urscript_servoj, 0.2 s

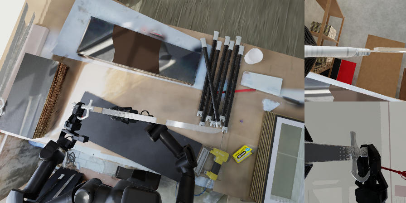R joints -50 -6 69 -77 126 13 -37, 380 296 312, -13 94 32, -99 -14 2, 32. L joints 88 49 59 -125 -9 -10 30, 365 498 272, 100 -1 3, 3 -23 -97, 15. Camera 417 52 1190, 11 4 -99, 31 -95 0
servoj([-0.8735, -0.1079, 1.2026, -1.3420, 2.1961, 0.2341, -0.6428]) # right
rq_move(175) # right
servoj([1.5403, 0.8544, 1.0286, -2.1766, -0.1645, -0.1744, 0.5170]) # left
rq_move(217) # left

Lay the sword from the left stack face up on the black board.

servoj([-0.8712, -0.1093, 1.2023, -1.3444, 2.1965, 0.2347, -0.6432]) # right
rq_move(255) # right
servoj([1.5418, 0.8533, 1.0311, -2.1768, -0.1629, -0.1762, 0.5163]) # left
rq_move(121) # left
